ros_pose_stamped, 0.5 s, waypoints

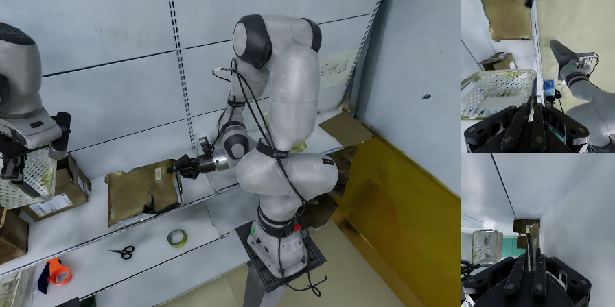R 355 -136 98, 28 94 -21, -3 -21 -98, 23. L 228 216 408, 8 45 -89, -99 11 -3, 10. Camera -307 -83 874, 62 -29 -73, -42 -91 0
right_pose: {position: {x: 0.3555, y: -0.1361, z: 0.0983}, orientation: {x: -0.770, y: 0.099, z: -0.101, w: 0.622}}
right_gripper: {position: 0.0226}
left_pose: {position: {x: 0.2276, y: 0.2161, z: 0.4078}, orientation: {x: -0.650, y: 0.724, z: 0.143, w: 0.184}}
left_gripper: {position: 0.0096}

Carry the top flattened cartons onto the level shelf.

right_pose: {position: {x: 0.3566, y: -0.1381, z: 0.0539}, orientation: {x: -0.794, y: 0.096, z: -0.101, w: 0.591}}
right_gripper: {position: 0.0330}
left_pose: {position: {x: 0.2275, y: 0.2160, z: 0.4077}, orientation: {x: -0.650, y: 0.724, z: 0.143, w: 0.184}}
left_gripper: {position: 0.0000}
